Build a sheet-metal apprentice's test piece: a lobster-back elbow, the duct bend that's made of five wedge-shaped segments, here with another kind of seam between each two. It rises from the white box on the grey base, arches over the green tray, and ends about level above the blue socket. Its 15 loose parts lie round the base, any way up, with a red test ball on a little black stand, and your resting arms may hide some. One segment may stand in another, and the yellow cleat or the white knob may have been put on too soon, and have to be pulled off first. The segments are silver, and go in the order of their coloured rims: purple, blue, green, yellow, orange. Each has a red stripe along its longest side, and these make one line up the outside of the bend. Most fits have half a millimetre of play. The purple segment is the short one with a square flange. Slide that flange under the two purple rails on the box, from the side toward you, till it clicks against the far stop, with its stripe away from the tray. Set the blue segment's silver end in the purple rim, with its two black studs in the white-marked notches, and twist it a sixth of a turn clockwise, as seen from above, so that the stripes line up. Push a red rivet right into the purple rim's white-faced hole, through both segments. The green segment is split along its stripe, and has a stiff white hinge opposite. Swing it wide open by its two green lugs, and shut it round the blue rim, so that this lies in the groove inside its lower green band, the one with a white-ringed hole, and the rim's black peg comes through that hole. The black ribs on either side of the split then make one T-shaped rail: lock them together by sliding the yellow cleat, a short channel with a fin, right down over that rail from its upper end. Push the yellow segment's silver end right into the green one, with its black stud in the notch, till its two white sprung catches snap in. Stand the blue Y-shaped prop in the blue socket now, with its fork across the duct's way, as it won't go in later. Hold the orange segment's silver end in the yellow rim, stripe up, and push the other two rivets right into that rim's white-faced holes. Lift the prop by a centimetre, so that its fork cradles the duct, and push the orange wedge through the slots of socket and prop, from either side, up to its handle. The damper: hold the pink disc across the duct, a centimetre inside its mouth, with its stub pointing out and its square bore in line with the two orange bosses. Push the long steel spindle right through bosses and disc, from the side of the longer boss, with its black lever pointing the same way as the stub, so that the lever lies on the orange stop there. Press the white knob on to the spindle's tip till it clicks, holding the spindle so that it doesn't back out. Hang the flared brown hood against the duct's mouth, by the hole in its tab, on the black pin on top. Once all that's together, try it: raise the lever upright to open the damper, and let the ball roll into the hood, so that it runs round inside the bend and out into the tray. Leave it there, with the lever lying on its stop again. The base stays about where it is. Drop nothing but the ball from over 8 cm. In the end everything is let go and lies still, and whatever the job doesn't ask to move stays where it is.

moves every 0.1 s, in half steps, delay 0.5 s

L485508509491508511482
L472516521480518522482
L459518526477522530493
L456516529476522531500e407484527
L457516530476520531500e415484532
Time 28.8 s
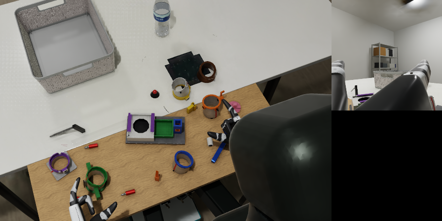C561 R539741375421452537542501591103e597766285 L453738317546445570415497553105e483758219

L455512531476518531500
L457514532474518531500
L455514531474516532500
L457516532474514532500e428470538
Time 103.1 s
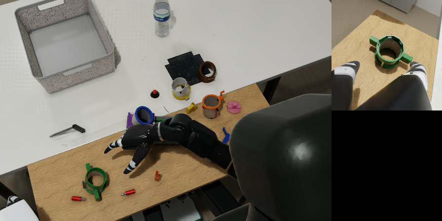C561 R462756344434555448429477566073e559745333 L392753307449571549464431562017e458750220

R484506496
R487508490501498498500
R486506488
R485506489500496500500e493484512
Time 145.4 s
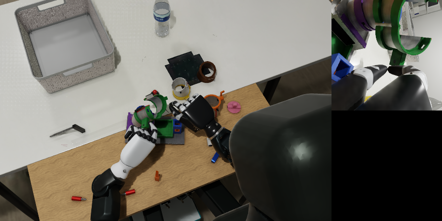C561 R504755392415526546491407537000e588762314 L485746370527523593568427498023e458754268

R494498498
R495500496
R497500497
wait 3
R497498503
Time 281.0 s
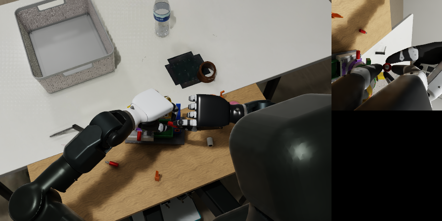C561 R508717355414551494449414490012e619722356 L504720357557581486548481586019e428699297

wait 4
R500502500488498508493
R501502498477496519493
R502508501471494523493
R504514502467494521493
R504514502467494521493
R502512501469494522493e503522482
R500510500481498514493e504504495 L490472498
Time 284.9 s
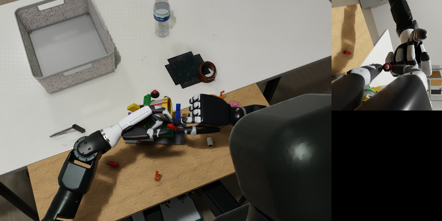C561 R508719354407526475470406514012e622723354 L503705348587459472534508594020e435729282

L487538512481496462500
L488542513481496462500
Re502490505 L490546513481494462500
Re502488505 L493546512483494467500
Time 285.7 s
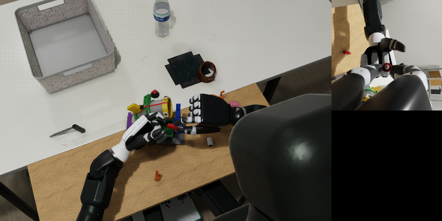C561 R508719354406525475471405514012e622722354 L498715354556418493534515593021e449745276

L501522503495498485500
L505514504496498488500e533518494
L511508505495498491500
L514506503497498492500
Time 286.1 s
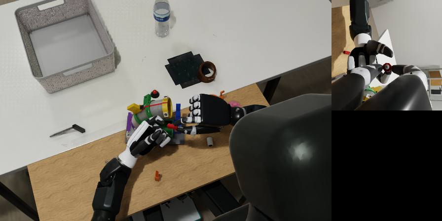C561 R508719355407526475470405514012e622721355 L498721355544410500534517593021e456750274

L514508502496498494500
L508506501
L504504500
L502502501
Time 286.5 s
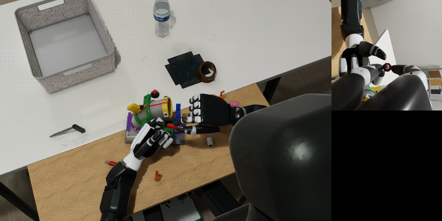C561 R508719355407526475471405514012e622721355 L498724356537407502534516593021e461753274

L500504500
hold
hold
L510490497503504499500
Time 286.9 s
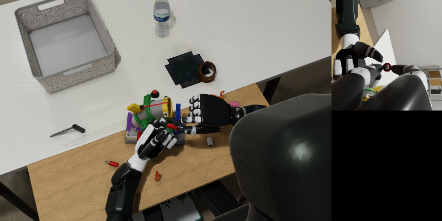C561 R508719355407526475471405514012e622721355 L500724356534406504534517593021e464754274

L516478498503506499500
L519470497503508499500
L519468497504508502500
L513480499504506502500
L504490502
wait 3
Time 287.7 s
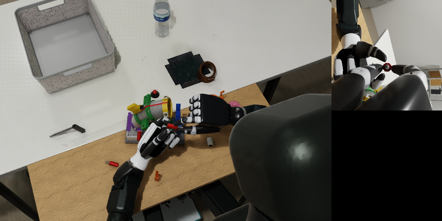C561 R508719355407526475471405514012e622721355 L502721356534406502537515592021e464754274

L502500501498502499475
L500500500498500499475
L500500500500500500493
L500502500500500500494
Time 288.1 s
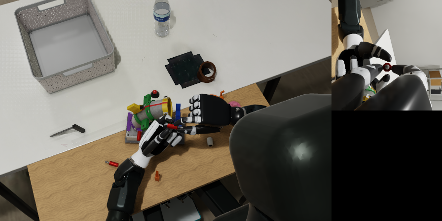C561 R508719355407526475471405514012e622721355 L503719356534406500538514591021e464754275

L500500500500500500494
hold
hold
hold
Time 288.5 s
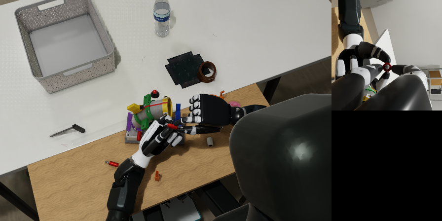C561 R508719355406526475471405514012e622721355 L504719356534406500539514591012e463754275

hold
R500500500500500500523
R500500500500500500523
R500500500500500500512
R500500500500500500505
R500500500500500500505
R500500500500500500505
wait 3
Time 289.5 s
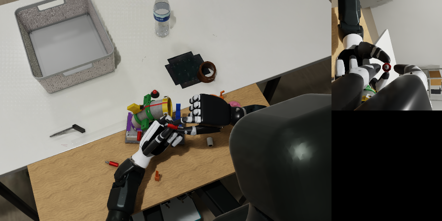C561 R508719355406525475471405514020e622721355 L504719356534406500539514591012e463754275

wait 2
R525504517499502497540 L496502498502494512494
R549506533498502495540 L495502496502490522494
R554508542500504494536 L493502495502490522494
R543518548497510481520 L490502494505486526494
R533526542493514469511 L492504494504482532494
R528530542494516461500 L489502491506480533494
R526522543495516464500 L487502490508480533494
R525522545494514463500 L489504491509478532494
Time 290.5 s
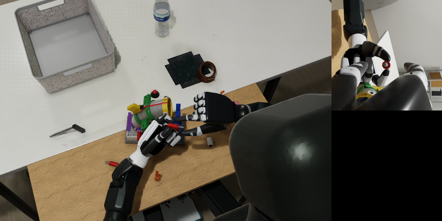C561 R513718356407526474470406514060e626718355 L504719356541409502534517592012e461753274

R525524545493514465500 L489502491509476530494
R524522547493516465500 L489502491509476530494
R522522546491516464500 L489502491510476528494
R521522548490514466500 L489502491510474528494
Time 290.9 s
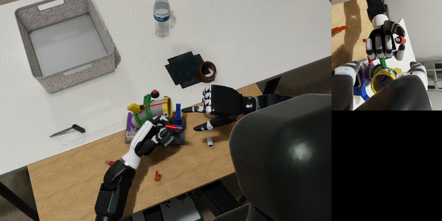C561 R519724364412543480453415523072e631711355 L502720355559420505518520596012e455751271

R521522550490514466500 L490504492511474526494
R522524552490514466500 L491502490512474524494
R520522551488514467500 L490504492510474523494
R518522551485514468500 L490504492512474524494
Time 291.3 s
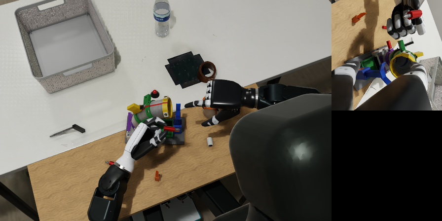C561 R524731372426565483434434536072e631702358 L501721354575436513496515599012e450749265

R516524550485514468500 L490504492512474524494
R516526550485514468500 L492504493512474522494
R514526549484512470500 L493502491512472522494e520516473
R514528549482512469500 L492504493515472521494e523518475
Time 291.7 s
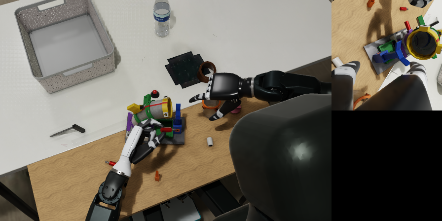C561 R529737381443580483424456547072e627696361 L499721353583449523476504597012e449750260

R513528547480512470500 L492502493516474519494
R513530548477510471500 L494504493513474521494
R513532548477510471500 L497502492513474521494
R507544540480510475500 L497504492516474519494
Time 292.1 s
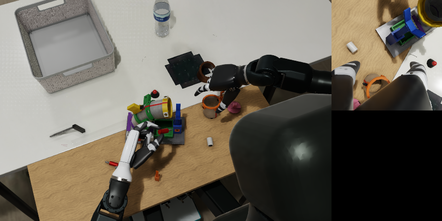C561 R534743389458588478422477558072e621692365 L498722352586460533461491591012e449751257

R500550526484506481500 L499504493514476519494
R496540509487502488500 L500506496509484510494
R492520499493500495500 L498502495511484511494
R493506497 L496504494514478519494
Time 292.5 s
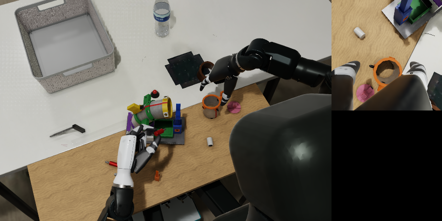C561 R540750400477591466426507567072e609691368 L495722351583472548445471579012e453753252

R499502497 L496506494515474521494
L497508497516474519494
L504508506513478516494e544518499
L509510515509482515494e546518508
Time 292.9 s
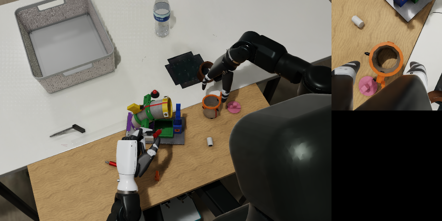C561 R541757404484590460429518568072e599693370 L494722351579476556439459568012e456755250

L515508521504490506494
Re499488502 L512504524
Re499486502 L511502522
R498498504 L510498517
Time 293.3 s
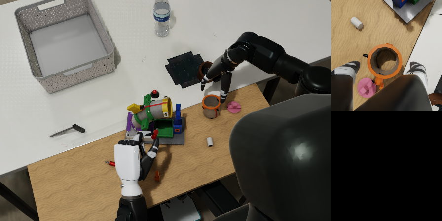C561 R540757404484590459429518568072e598694370 L494723350573480566437442552012e461757249

R497496503 L509498515
L509500515
L509500515e521506513
L509500515e523506514
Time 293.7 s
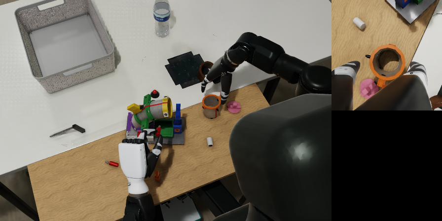C561 R541758403486590458429520567072e598693370 L496725353569482570436439547012e467760251

L505498509
L503500503
L501498503
hold
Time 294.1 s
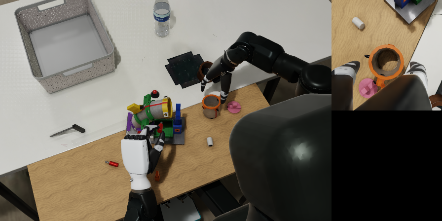C561 R540757403485590459429519568073e597692370 L498725356569482570436439547012e469760254

hold
hold
hold
R501510498
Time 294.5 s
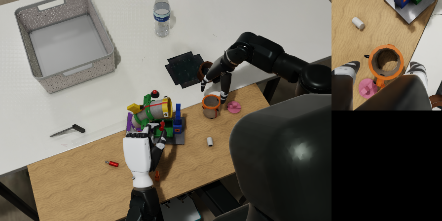C561 R540757403485590458429520568073e597692370 L498725358569482570436439546012e471761255

R500518496
R500524496
R502520494
R502520494
R502520496
R502522494
R502522494500498500500
R504518495
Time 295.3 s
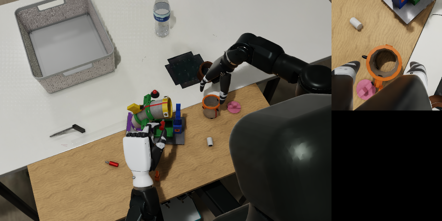C561 R540759403484590459429518568073e597693370 L499725358569482570436439546012e471761255

R504514495
R503510497
R503506499
R503506499
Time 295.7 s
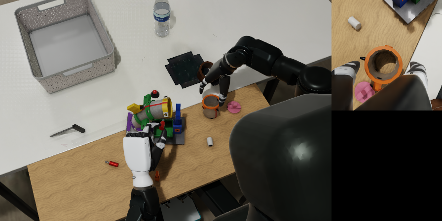C561 R540761403484590459429518568073e597694370 L499725358569482570436439546012e471761255

R503506499
R503506499
R501504498
hold
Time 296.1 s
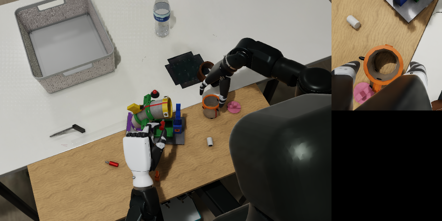C561 R540762402483590459429518568073e598695370 L499725358569482570436439546012e471761255

hold
hold
R500500500500500500460
R500500500500500500460
R500500500500500500460
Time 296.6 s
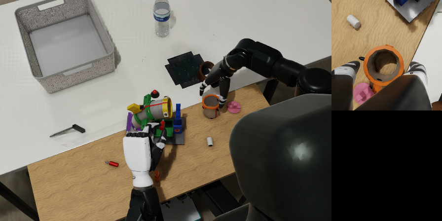C561 R540763402484590459428518568073e597695370 L499725358569482570436439546012e471761255

R500500500500502500460
R500500500500502500460
hold
hold
hold
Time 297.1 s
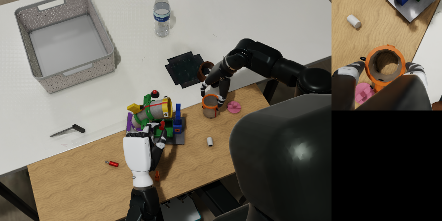C561 R540763402484590459428518567060e597695370 L499725358569482570436439546012e471761255

hold
R498456499
R499414497
R497414497495500517490
R494426508494504534490
R504454502489508537490
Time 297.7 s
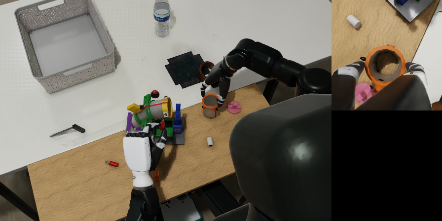C561 R540763402484590459429519568060e598695370 L499725358569482570436439546012e471761255

R510472496486510535490
R509476495483510536490
R505476493483510536490
R505480493484512534490
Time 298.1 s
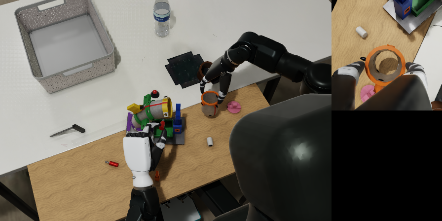C561 R538752400478587456427515567060e601691370 L499725358569482570436439546012e471761255

R505480493484514534490
R504482491482514534490e537554478
R505484489482514534490e534560475
R501490483478514532490
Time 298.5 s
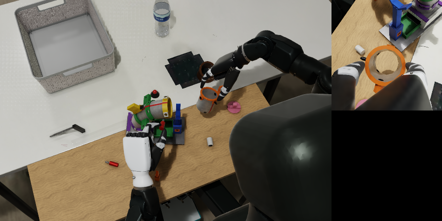C561 R537745399452571449429503571060e610695368 L499725358569482570436439546012e471761255

R501500481475514529490
R501490487477516530490
R500486489478518528490e526558468
R499486487478518528490e526562463
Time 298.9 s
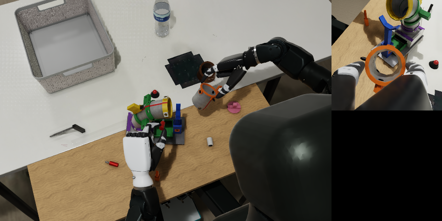C561 R536739399433554449437494577060e615701365 L499725358569482570436439546012e471761255

R497492481475518529490
R495502476472516525490
R495494481472518525490
R496490483472518525490
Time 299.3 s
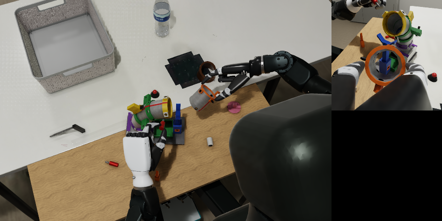C561 R536737396419531450446495584060e621710360 L499725358569482570436439546012e471761255

R495488481473518524490e514554456
R493490480472518521490e512554455
R492494477469518522490
R491498475466518520490
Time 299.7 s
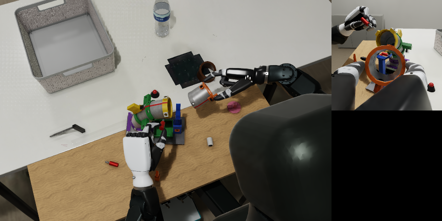C561 R536735395409508460460501591060e625720354 L499725358569482570436439546012e471761255

R493492480466518519490
R492490477467516517490
R491488479468518515490
R492488477469516513490
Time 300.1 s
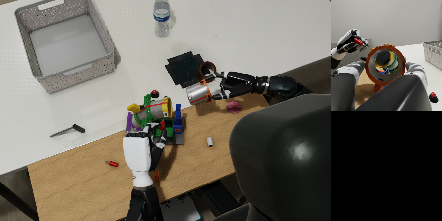C561 R534731393404488474472512595060e629728347 L499725358569482570436439546012e471761255

R490490477467516512490
R491490479465516512490
R489488478466514510490e509498493
R489488478465512507490e513486505
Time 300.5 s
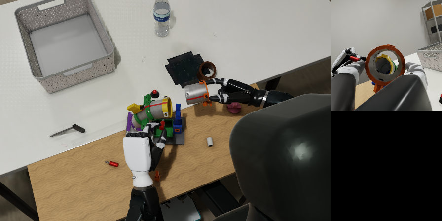C561 R533730391404472495485535593060e631735339 L499725358569482570436439546012e471761255

R489488478466510503490
R493480486469510502490
R488484482467508502490
R488486482466506499490e503470529
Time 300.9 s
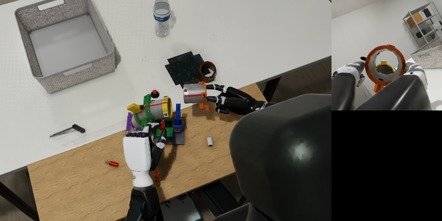C561 R531730388407468516494557582060e632738335 L499725358569482570436439546012e471761255

R484486481466504499490e502458542
R486486486469502496490
R491484496470502494490
R484490496480500496490e491464537
